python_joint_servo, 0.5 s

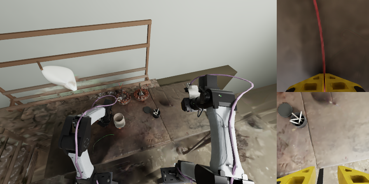R joints -12 77 99 -84 -6 -11, 275 -291 308, 47 1 -88, 1 -100 0, 23. L joints -11 111 68 -43 -14 -75, 351 221 7, 12 22 -97, 90 -43 1, 1. Camera -44 -8 817, 65 -4 -76, -7 -100 0
right.servo_j([-0.212, 1.351, 1.728, -1.470, -0.107, -0.196])
right.gripper.move(0.023)
left.servo_j([-0.191, 1.931, 1.179, -0.746, -0.239, -1.315])
left.gripper.move(0.001)

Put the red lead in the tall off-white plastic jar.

left.servo_j([-0.142, 1.896, 1.366, -0.954, -0.037, -1.304])
left.gripper.move(0.000)
